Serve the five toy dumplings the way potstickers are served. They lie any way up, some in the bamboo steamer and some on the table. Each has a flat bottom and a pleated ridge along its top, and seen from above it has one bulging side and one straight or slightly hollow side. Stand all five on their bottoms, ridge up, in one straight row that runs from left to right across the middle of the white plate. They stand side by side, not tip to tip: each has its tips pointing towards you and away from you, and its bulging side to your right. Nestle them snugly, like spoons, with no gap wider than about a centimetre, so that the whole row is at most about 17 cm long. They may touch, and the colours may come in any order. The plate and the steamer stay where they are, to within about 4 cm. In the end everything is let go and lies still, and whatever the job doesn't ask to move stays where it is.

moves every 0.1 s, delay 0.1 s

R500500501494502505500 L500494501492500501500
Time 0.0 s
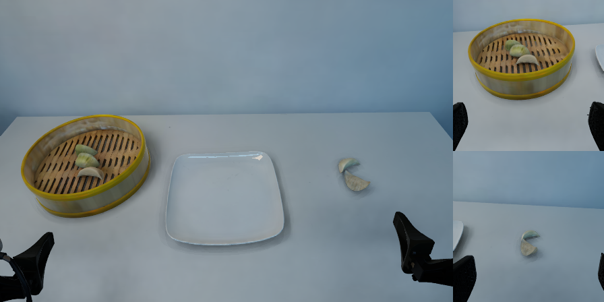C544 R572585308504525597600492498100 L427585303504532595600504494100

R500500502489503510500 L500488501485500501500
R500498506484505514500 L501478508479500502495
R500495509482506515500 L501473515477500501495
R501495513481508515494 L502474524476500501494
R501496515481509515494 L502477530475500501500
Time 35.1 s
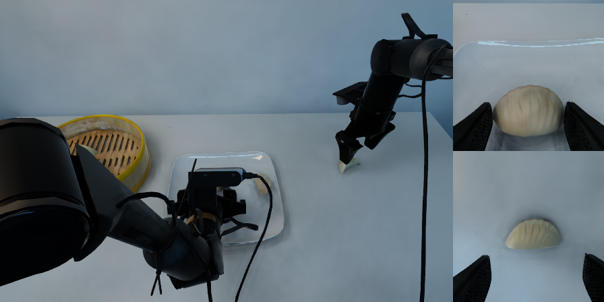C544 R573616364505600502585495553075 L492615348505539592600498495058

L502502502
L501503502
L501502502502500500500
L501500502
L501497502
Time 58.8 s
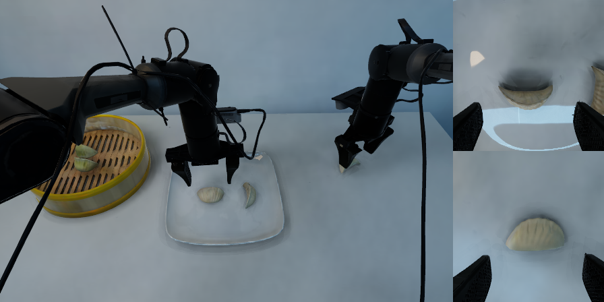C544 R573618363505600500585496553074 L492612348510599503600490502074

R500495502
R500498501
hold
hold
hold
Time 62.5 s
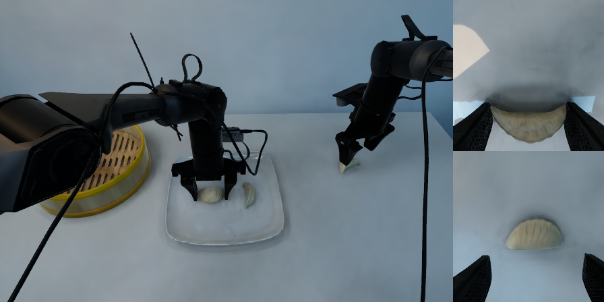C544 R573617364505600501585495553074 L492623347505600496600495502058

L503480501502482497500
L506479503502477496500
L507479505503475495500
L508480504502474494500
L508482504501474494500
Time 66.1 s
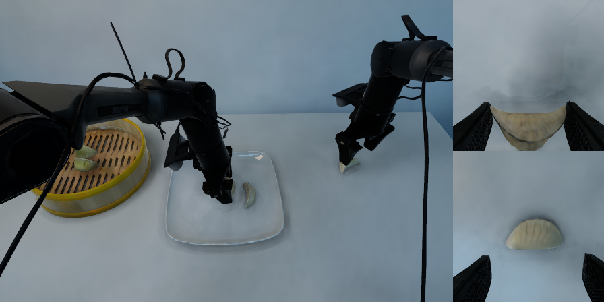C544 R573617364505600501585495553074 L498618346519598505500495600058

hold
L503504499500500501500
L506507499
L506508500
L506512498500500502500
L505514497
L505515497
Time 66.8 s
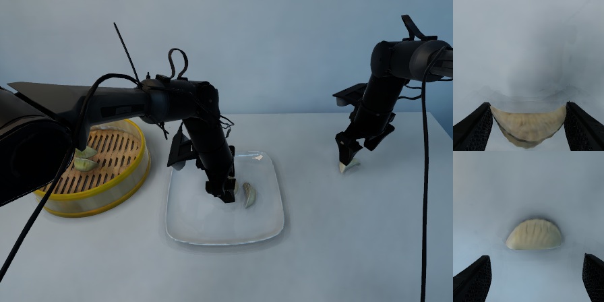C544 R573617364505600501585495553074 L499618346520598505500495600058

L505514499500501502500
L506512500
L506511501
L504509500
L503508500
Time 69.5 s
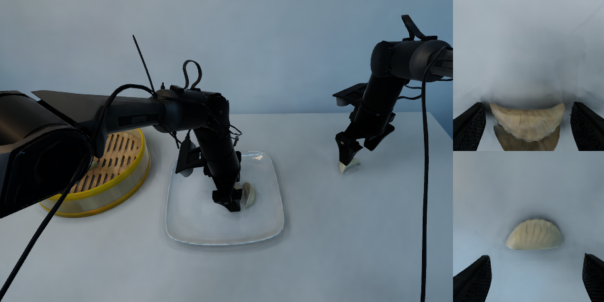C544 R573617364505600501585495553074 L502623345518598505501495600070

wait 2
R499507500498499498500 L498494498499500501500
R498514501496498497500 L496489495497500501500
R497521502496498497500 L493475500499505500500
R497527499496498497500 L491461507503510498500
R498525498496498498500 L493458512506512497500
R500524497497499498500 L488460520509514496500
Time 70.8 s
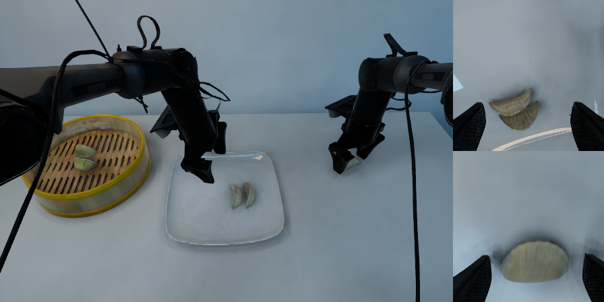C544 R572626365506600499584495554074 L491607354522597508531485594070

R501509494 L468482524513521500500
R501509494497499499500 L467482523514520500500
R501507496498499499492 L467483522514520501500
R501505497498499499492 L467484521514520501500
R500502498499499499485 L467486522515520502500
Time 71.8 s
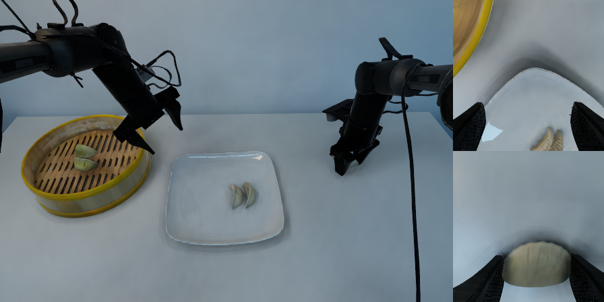C544 R571627364507600497583496556053 L467599367528594521573465559070

R502502500500500500492 L485491513509508501500
R502501500500500500492 L488492511508505501500
R502501500 L489493509507503501500
R502501500 L489493509507503501500
R502501500 L489493509507502501500
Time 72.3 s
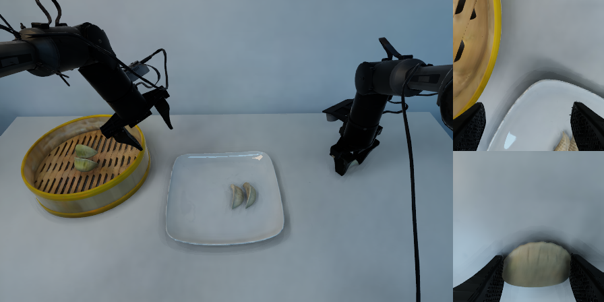C544 R571627364507600497583496556053 L461599369528593523580464548070

R502501500 L490492509507502500500
L490492509506502500500
L491492510506502500500
L492493509506501500500
L495493508505500500500
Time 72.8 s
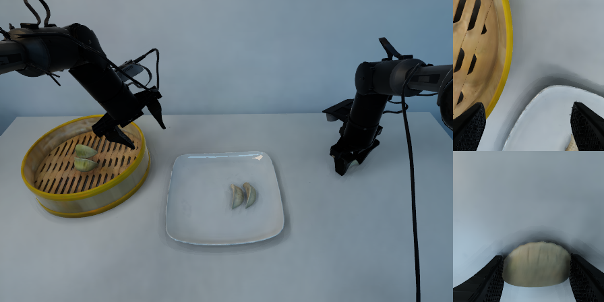C544 R571627364507600497583496556053 L458599370528593525582463544070

L498493507505499500500
L499492507504499500500
L499492507504499500500
L499492507504499500500
L499493506504499500500
L499494505503500500500
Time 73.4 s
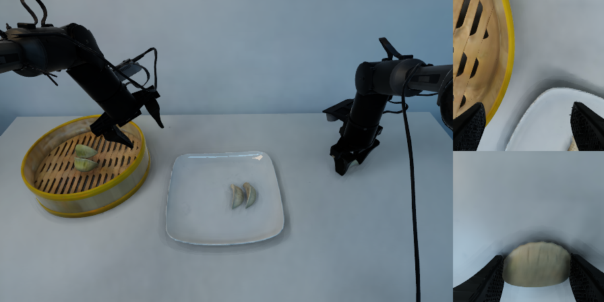C544 R571627364507600497583496555053 L457598371528592527582462543070

L499496504
L499499502
hold
hold
hold
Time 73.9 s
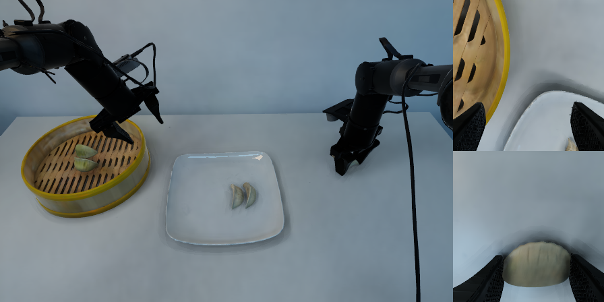C544 R571627364507600497583496555053 L456597372529591529582461542070

hold
R502495499500501499506 L493502503504506502500
R504489499 L486503507508512504500
R505482505507499495500 L475506509511516506505
R505475511514497492500 L468509509512518507505
R499473511520494491500 L464509507512518508500
R494472510524492492500 L462509506512518509500
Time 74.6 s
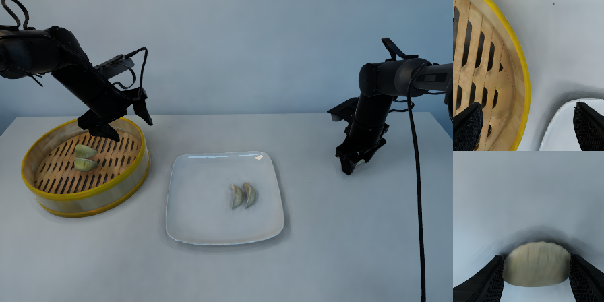C544 R576626365513599504582487556053 L448599375528590534591464522074

R487474507525489494500 L462509504511518510500
R484476505524488495500 L462509503511518511500
R482477505524487497500 L461509501511517511500
R480478504524486499500 L461508500511517512500
R477479502524485503500 L460508499510516512500
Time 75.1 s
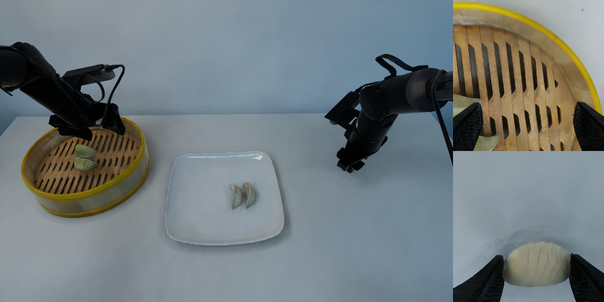C544 R574622365518592534571464560053 L432602376525588541597476492074

R476479500523485505500 L461508497509515513500
R472481498522485508500 L466508495507512511500
R470482496521485510500 L470508494505510509500
R467483493519484513500 L479506494503506506500
R466483491517485515500 L487504495501503503500
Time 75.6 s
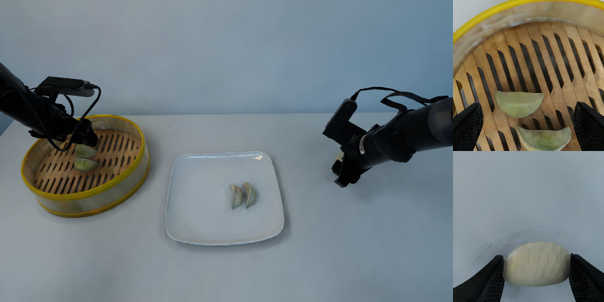C544 R565621362501581558561454564053 L417605375519587546596494472074

R466485488514486518500 L495503496
R465486486512486519500 L499501497
R466488484509487521500 L501501498
R466489483507487522500 L501501498
R467491482504489523500 L502501498
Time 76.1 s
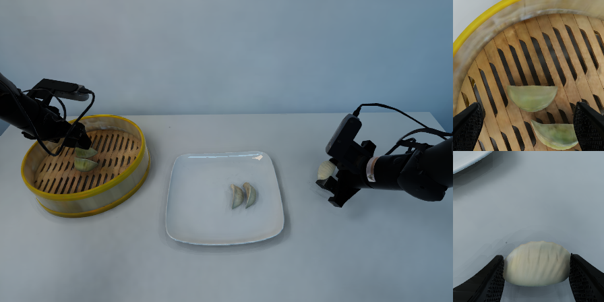C544 R553620355470569565559460570052 L414606374518587546595496470074

R468495480501489523500 L502501498
R472497480499491522500 L502501498
R474497481498491522500
R478495482497493521500
R480494483497494520500
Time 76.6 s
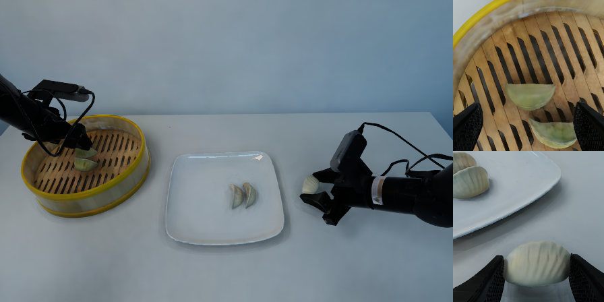C544 R541620345441557558559481578052 L415606373519587546595495470074

R487493490498496513500
R491497494500498510500
R494502496500499508500
R495502498501499506500
R497502501501500503500
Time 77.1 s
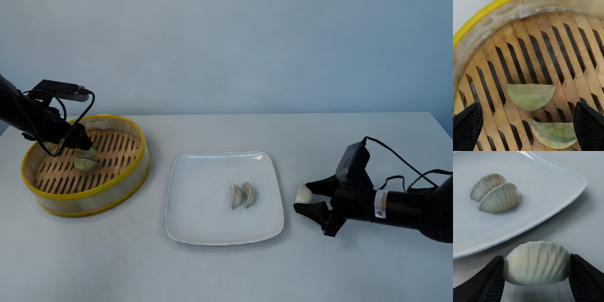C544 R536621340429548552558496581052 L415606373518587546595495470074

R498503503
R498504503
R499505504
R499504505502500500500
R500503505
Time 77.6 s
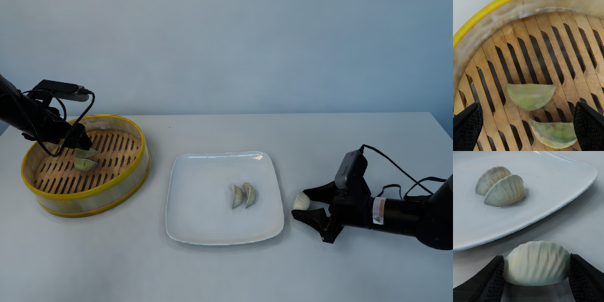C544 R535624338428547551557499582052 L415606373518587546595495470074

R500501506
R500499507
R500498507
R500498508
R500497508
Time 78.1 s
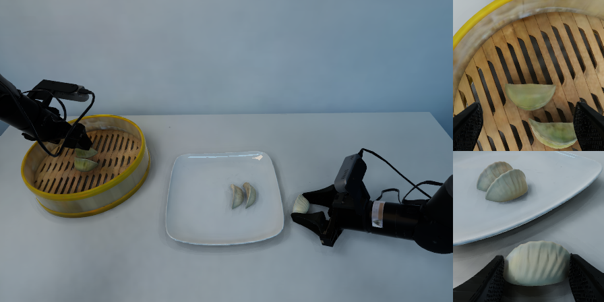C544 R535626338427546550556499583052 L415606373518587546595495470074

R500497508
R501498507501501499519
R501498505501501499519
R500499503500501499511
hold
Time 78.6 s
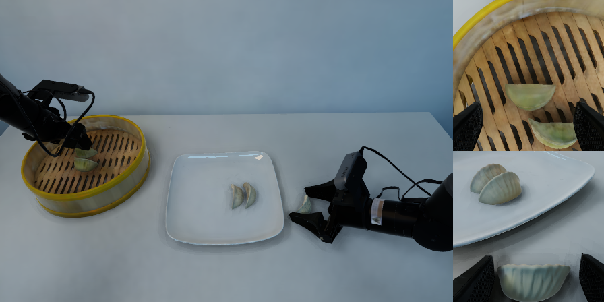C544 R536625339428546552558498582069 L415606373518587546595495470074

hold
hold
hold
hold
hold
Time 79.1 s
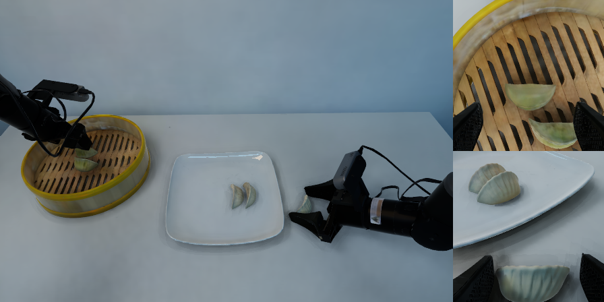C544 R536625340428546552558498582070 L415606373518587546595495470074

hold
R498496496498499500500
R497492493496499500500
R500481496498501494500
R503474498502502489500
R506479502505503483500
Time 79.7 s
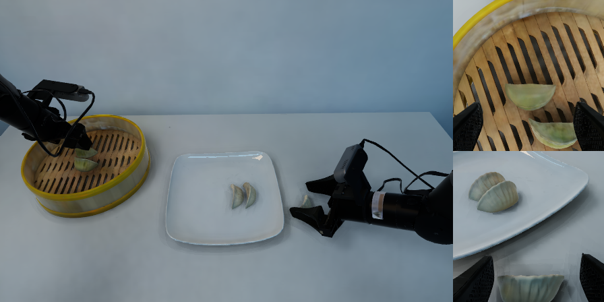C544 R536621340431549553559496581070 L415606373518587546595495470074

R507487505506504480500
R510494507505505477500
R513497508505506476500
R515498507503506476500
R516498507502507476500
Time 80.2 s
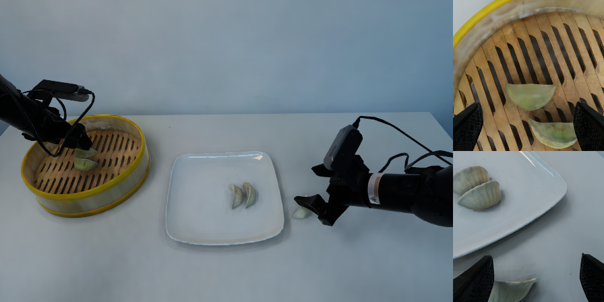C544 R540615343450561561558471576070 L415606373518587546595495470074

R515498506499507476500
R515498506497507476500
R513499503492507477500
R511501500489507478500
R507502496485508481500
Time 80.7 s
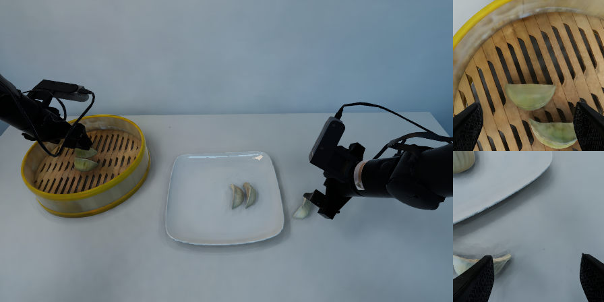C544 R546614345478575562551455573070 L415606373518587546595495470074

R504502493483507484500
R499503489480506488505
R496506487477505490505
R494510485475504492500
R493511484474503494500
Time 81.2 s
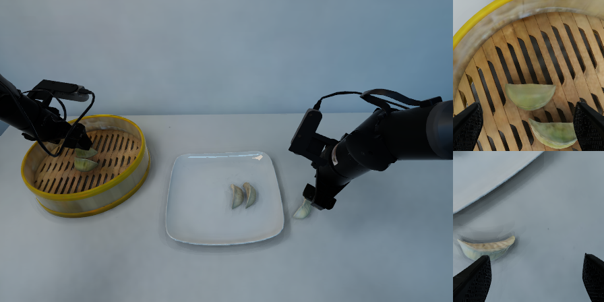C544 R546613343499590544550462578074 L415606373518587546595495470074

R493511484475503496500
R493510485477502498500
R495509487481502499500
R494507490484501500500
R493506493487500500500
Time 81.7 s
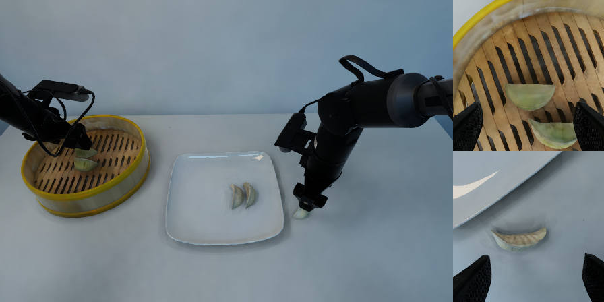C544 R543615337504599516553484583074 L415606373518587546595495470074

R493505494488499500500
R495505497491499500500
R496505498493499500500
R498505499495500500500
R500505498497500500500
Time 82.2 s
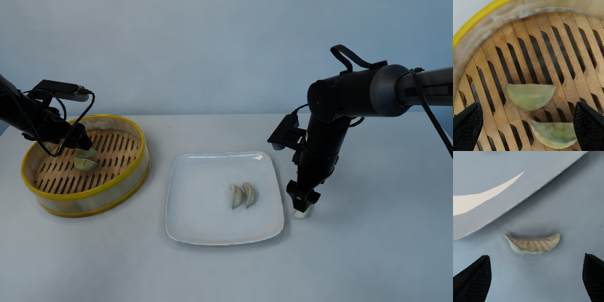C544 R540615336503600506553493584074 L415606373518587546595495470074

R501505498
R501504498
R501504498
R501504498
R501503499
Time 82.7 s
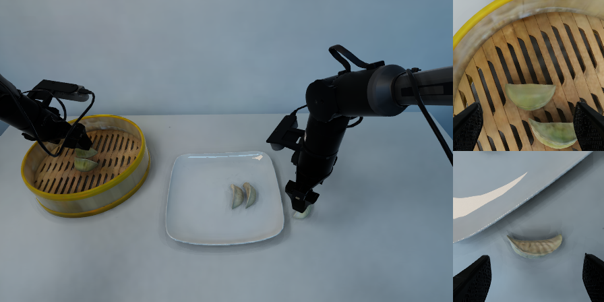C544 R540616336503600505553494585074 L415606373518587546595495470074

hold
hold
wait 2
R499508503501498500500
R498516506503497501500
R498514506503497501500
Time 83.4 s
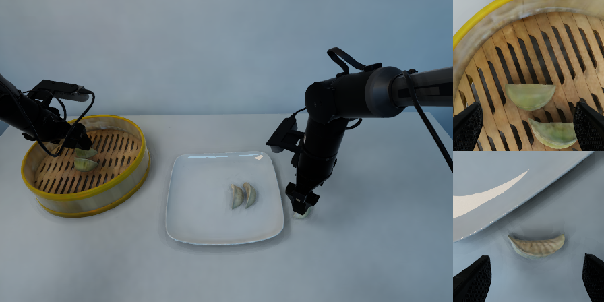C544 R540617336504600503552495585074 L415606373518587546595495470074

R499515504502498501500
R500515502
R501516501
R500514500
R500512500501500500500
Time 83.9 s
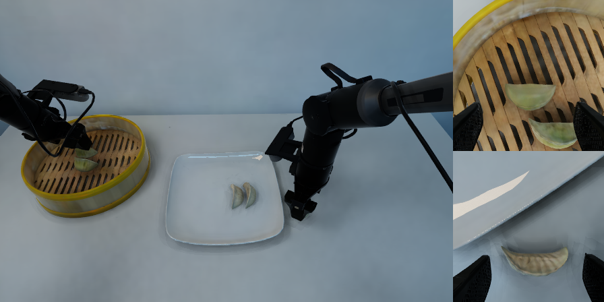C544 R540623336503600504550495586075 L415606373518587546595495470074

R500511500
R500511500500500500500
R500510499
R501509499
R500506500
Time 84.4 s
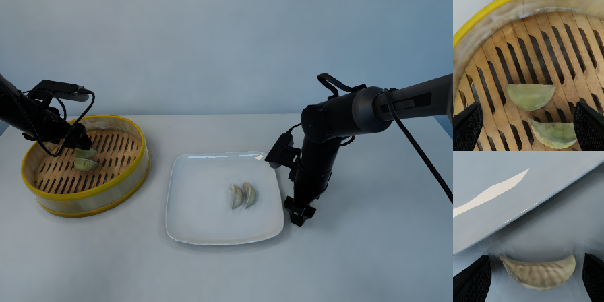C544 R540627336504600503550496586075 L415606373518587546595495470074

R500504501
R500503501
R500504501
R500504501
R500503501
R500503501501500500492
R500503501501500500492
R500503501501500500485
R500503501501500499485
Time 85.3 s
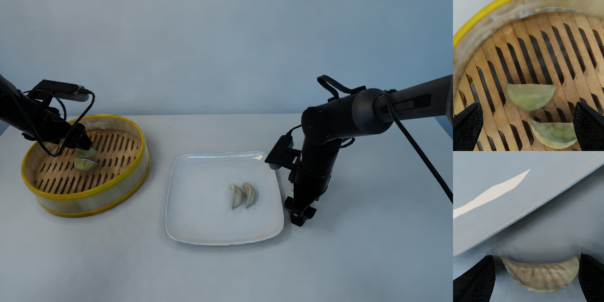C544 R540627335503600503551496586065 L415606373518587546595495470074

R501503501500500499485
R501503501500499499485
R502503501500499499485
R502503501500499499492
R502503501500500499492
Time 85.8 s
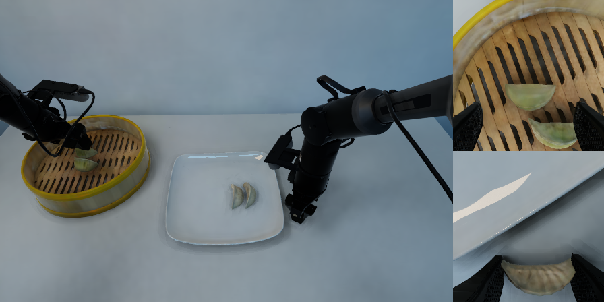C544 R540627335502600503550496586054 L415606373518587546595495470074

R502503501500500499492
R502503501
R502503501
R502503501
R502502501
R502503501
R502503501
R502502501
R502503501
R502503501
R502503501
R502502501
R502503501
R503496497498500498506
R504490493496500498500
R497471496497497499500
R489453501499494500500
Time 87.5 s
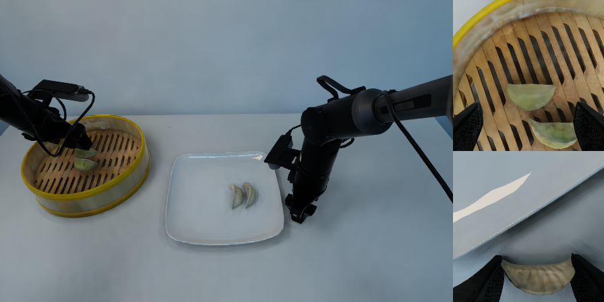C544 R540627335503600502551496586054 L415606373518587546595495470074

R475451508501490501500
R464459512503487503500
R459469511502485503500
R470479505500489502500
R469483502499489502500
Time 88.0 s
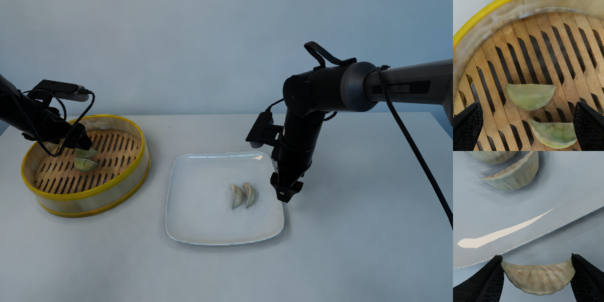C544 R530615341501600507539494592054 L415606373518587546595495470074

R465483500499488503500
R458481502500486503500
R466482499500489503500
R466482497500489503500
R463482495500488503500
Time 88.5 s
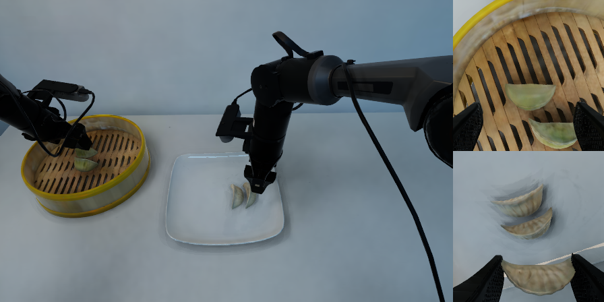C544 R517612344496600509524493597054 L415606373518587546595495470074

R458480496500486503500
R467482494499489503500
R466489494499490503500
R463495495500490503500
R461497496501489503500
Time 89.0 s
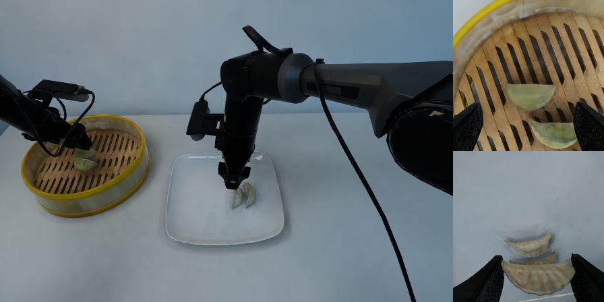C544 R503610345492599510511491599054 L415606373518587546595495470074

R470495494500491503500
R483501493499494501500
R492506494497497500500
R496508495497499500500
R496507496
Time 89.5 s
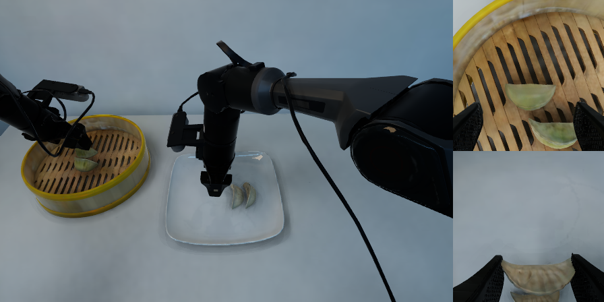C544 R495615343491599508502492600054 L415606373518587546595495470074

R495503496499499501500
R496502496498499500500
R496498496
R497498496
R497496496
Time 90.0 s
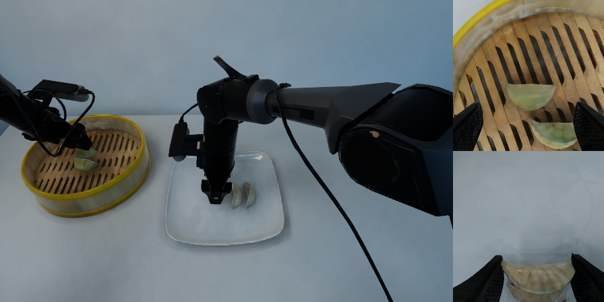C544 R496620343492599506503494600054 L415606373518587546595495470074

R497496496499499501500
R497498496498499500500
R497497495
R497494496
R497490497
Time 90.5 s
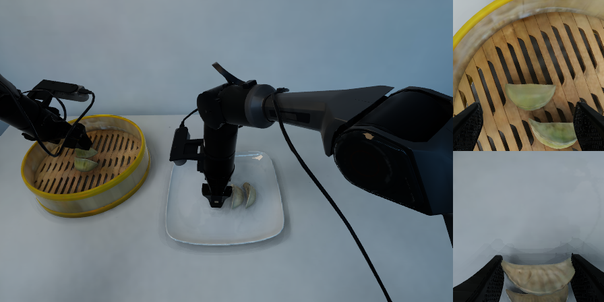C544 R496623343493600505503495600054 L415606373518587546595495470074

R496489497
R496489496
R496489497
R497490497
R498491498
R499493498
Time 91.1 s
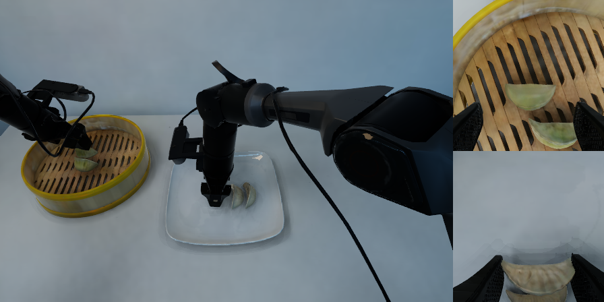C544 R495622343492600505502495600054 L415606373518587546595495470074

R499495499
R499497499
hold
hold
hold
